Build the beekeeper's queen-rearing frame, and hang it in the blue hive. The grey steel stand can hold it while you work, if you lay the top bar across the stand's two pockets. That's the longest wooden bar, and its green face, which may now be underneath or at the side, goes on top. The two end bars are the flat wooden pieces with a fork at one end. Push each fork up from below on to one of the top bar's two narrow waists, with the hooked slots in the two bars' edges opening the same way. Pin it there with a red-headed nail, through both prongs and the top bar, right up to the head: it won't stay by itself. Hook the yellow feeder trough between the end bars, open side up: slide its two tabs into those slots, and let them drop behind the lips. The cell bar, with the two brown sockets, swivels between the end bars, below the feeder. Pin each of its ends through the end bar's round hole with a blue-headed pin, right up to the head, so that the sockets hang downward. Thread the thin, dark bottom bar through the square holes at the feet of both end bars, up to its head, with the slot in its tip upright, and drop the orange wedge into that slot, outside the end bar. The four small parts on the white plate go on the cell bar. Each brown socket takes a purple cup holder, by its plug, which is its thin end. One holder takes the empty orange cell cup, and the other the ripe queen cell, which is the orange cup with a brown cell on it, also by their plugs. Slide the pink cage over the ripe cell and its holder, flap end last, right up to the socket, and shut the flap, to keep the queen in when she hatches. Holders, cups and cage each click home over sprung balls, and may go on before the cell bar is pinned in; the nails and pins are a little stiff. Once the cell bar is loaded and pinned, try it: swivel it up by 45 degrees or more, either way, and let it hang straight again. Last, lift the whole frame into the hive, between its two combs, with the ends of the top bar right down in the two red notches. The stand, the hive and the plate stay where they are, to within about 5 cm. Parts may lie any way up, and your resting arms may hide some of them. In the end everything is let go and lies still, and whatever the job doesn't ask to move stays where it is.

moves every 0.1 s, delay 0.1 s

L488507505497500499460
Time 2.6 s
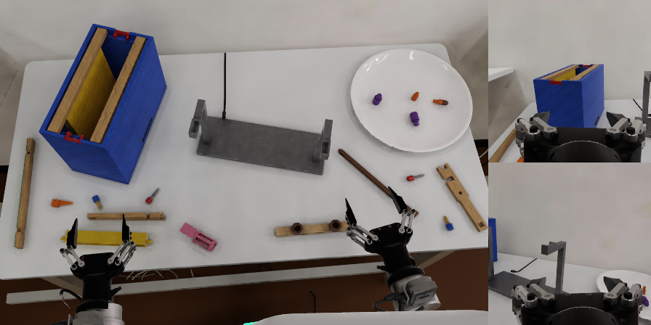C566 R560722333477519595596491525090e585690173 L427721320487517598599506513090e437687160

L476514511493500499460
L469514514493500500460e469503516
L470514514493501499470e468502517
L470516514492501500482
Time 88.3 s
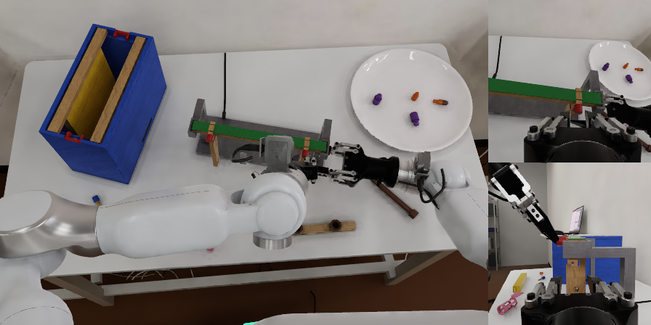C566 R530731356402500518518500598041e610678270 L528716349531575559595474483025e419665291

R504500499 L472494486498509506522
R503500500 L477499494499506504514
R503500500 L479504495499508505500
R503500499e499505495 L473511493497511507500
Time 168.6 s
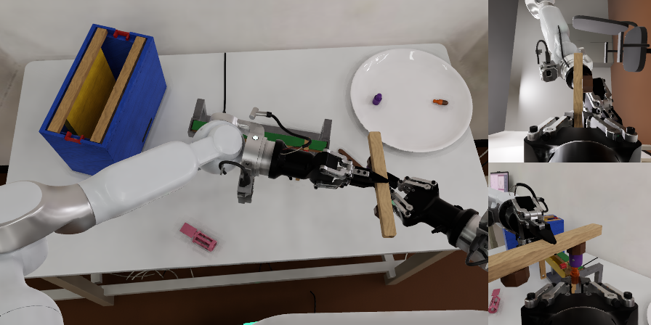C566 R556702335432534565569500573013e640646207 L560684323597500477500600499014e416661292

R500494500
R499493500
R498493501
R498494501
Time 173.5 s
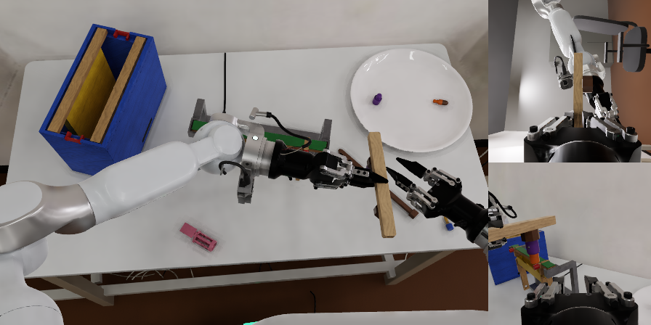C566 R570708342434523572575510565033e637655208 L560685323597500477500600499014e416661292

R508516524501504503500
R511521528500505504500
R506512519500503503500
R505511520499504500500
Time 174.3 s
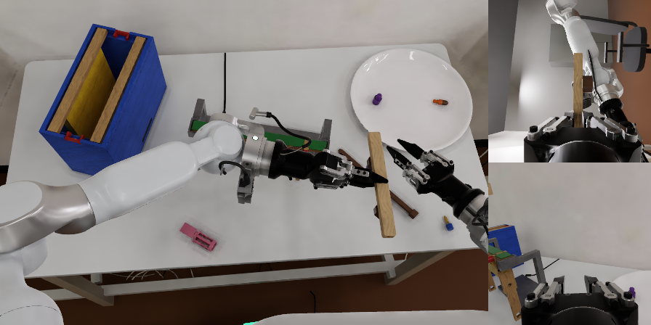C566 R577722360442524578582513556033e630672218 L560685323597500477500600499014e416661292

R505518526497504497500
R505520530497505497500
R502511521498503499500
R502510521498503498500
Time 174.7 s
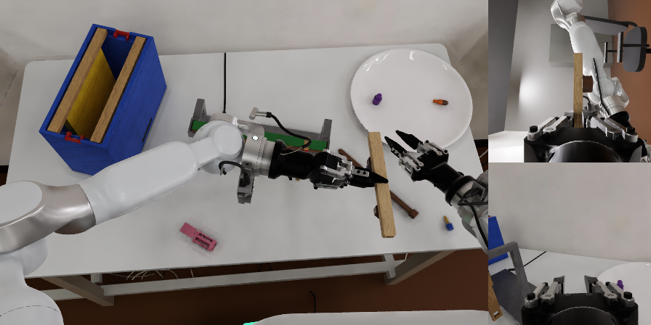C566 R579729370448530580585512551033e627677225 L560685323597500477500600499014e416661292

R505517526497504497500
R505519530497505497500e483519523
R502512521499503498500
R501511521499503499500
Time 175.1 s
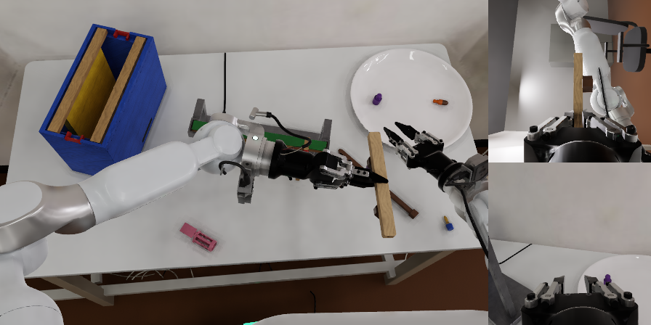C566 R581736379454536581588509546033e622682232 L560685323597500477500600499014e416661292

R504518525497504497500
R504520530497505497500
R500511521498503499500
R501512521498503498500
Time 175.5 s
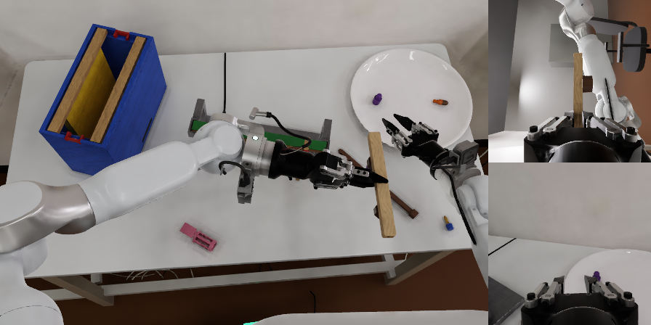C566 R583743388460541582591507540033e617686240 L560685323597500477500600499014e416661292

R505517526497504497500
R503519528497505497500
R500512521498503498500
R498510517498502499500
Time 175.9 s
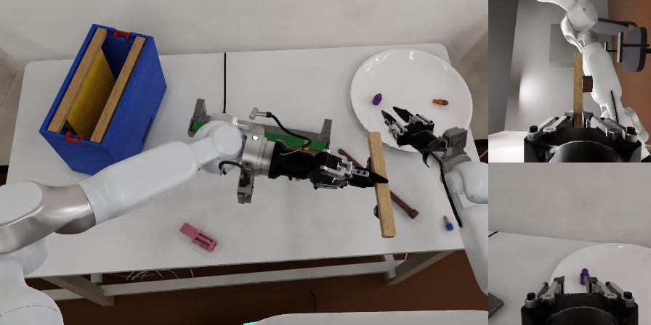C566 R586749397467545583594504535033e612688249 L560685323597500477500600499014e416661292

R501511517498502499500
R500510516498502499500
R499508513499502499500
R499506510499502499500
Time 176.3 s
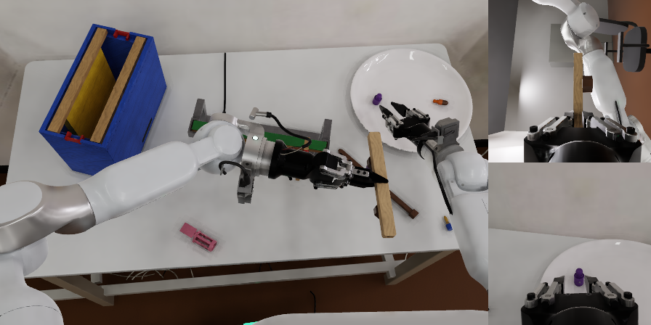C566 R587754403471548582595503532033e608689255 L560685323597500477500600499014e416661292

R499505507
R499504507499500499500
R499504507
R498504507500501499500
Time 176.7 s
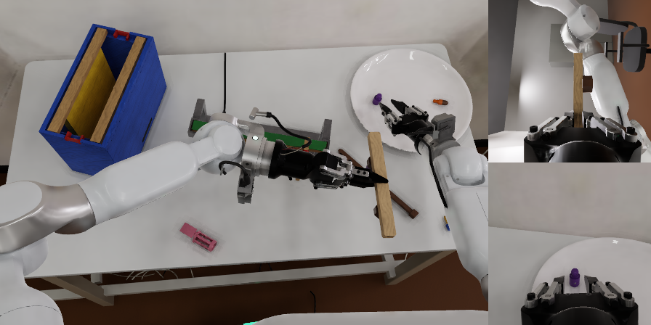C566 R588756406473550582595502530033e606689259 L560685323597500477500600499014e416661292

R499504506
R497503504
R497501502
R497500501
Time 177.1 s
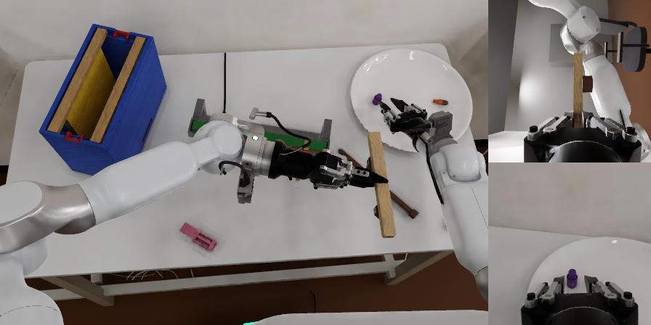C566 R588757408475550583596501529033e604689261 L560685323597500477500600499014e416661292

R497500500
R497500500
R497500500
R498500500
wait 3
R498509503499500501500
R497517505
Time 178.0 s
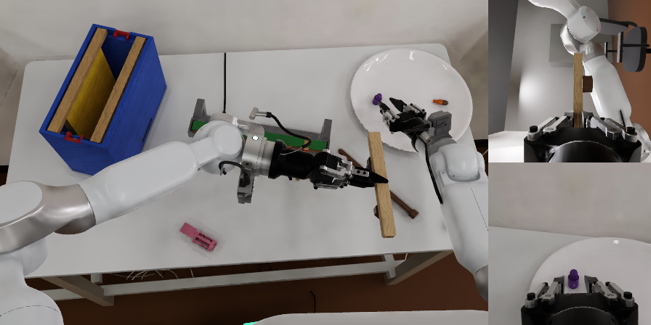C566 R587758408474550582596502529033e603689261 L560685323597500477500600499014e416661292

R498517505
R498514506499499501500
R498510507
R499508507
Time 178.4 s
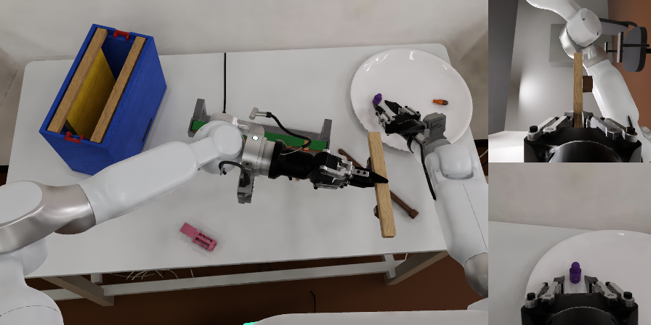C566 R586764410473551582595503530033e599689266 L560685323597500477500600499014e416661292

R498507505
R498506505
R499505506
R498503507
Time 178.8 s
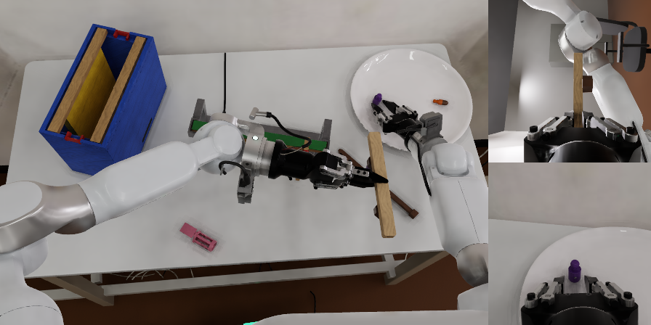C566 R586766412472551582595503530033e596688270 L560685323597500477500600499014e416661292

R498503506
R499501504
hold
hold
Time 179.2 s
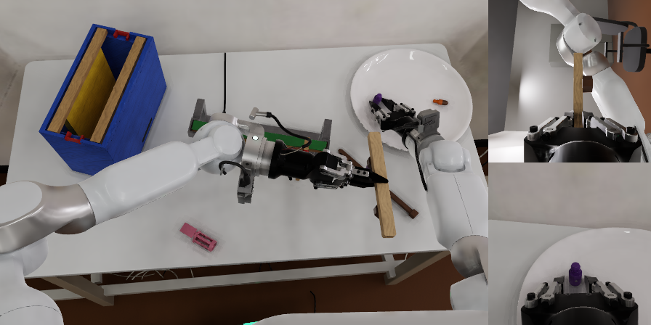C566 R585767414472551582595503530033e594687273 L560685323597500477500600499014e416661292

hold
hold
R500501500499500500468
R500501500499500500468
R500500500500500500479
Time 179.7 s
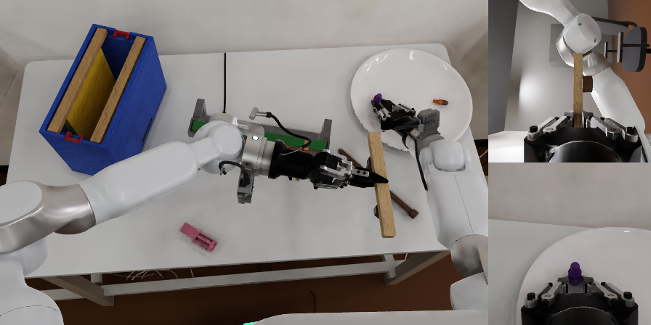C566 R585767414472551581595503530020e594687274 L560685323597500477500600499014e416661292

R500500499500500500482
R500500500500500500482
R501501500500500500482
hold
